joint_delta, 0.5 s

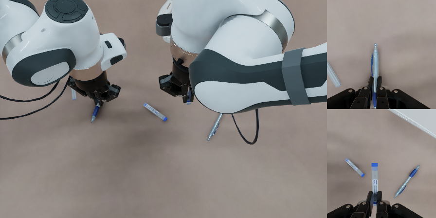R joints 32 16 22 -119 -8 133 49, 347 -65 139, 0 -1 -100, 15 -99 1, 10. L joints -21 27 -21 -128 20 152 -44, 397 159 15, 0 0 -100, -25 -97 0, 8. Camera 0 -3 799, 43 -1 -90, 0 -100 1

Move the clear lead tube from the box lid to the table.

R554515493428491590701499 L500500500500500500500496
